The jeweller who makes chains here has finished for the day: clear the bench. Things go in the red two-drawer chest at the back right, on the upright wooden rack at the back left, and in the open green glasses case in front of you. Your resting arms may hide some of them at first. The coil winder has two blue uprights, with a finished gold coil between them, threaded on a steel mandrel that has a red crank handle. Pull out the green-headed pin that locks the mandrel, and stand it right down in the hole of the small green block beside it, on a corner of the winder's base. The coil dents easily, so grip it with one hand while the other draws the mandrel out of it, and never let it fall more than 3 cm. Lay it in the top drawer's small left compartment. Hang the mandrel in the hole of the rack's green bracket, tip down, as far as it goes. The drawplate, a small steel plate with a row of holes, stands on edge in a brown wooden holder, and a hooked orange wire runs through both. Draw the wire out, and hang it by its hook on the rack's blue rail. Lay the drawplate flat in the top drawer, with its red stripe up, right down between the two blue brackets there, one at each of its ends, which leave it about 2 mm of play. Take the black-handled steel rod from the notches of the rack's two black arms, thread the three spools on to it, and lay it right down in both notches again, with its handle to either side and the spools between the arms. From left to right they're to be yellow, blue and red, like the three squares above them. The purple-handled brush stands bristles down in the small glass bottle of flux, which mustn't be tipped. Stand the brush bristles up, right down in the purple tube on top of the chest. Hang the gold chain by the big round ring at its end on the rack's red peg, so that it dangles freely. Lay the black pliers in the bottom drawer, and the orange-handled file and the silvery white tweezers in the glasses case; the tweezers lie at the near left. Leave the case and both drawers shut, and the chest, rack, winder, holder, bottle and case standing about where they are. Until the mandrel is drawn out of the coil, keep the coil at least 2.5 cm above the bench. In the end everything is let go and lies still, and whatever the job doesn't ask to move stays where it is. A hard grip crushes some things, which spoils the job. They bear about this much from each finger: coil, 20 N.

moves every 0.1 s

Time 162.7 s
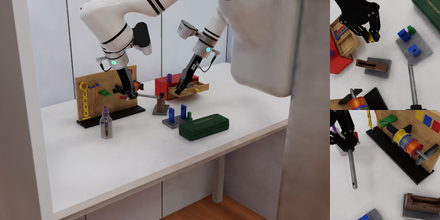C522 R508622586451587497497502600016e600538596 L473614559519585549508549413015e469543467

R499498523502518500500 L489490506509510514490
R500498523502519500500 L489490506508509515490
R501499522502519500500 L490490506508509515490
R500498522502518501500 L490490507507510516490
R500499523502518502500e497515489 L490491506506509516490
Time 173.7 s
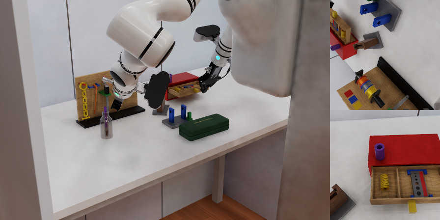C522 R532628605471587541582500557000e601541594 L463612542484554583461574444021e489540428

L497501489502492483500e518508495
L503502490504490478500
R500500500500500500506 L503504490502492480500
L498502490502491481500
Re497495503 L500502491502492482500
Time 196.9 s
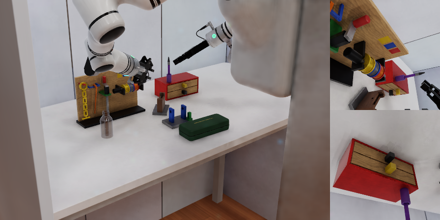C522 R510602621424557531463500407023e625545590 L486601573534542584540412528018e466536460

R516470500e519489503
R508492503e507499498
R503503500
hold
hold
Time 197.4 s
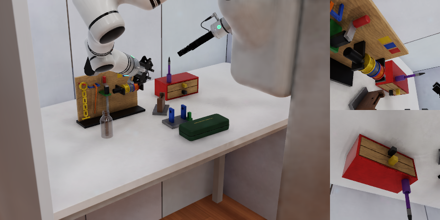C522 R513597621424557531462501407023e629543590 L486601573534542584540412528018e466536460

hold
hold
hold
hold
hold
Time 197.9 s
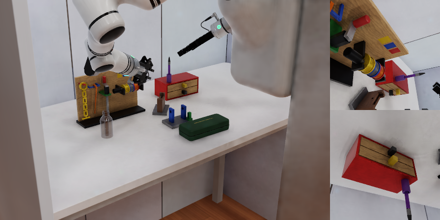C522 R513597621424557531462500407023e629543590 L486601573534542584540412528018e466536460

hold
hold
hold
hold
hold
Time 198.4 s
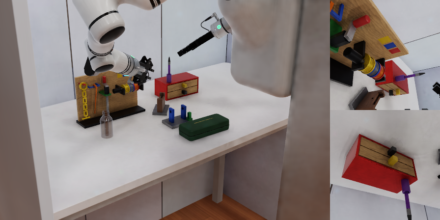C522 R513597621424557531462500407023e629543590 L486601573534542584540412528018e466536460

done
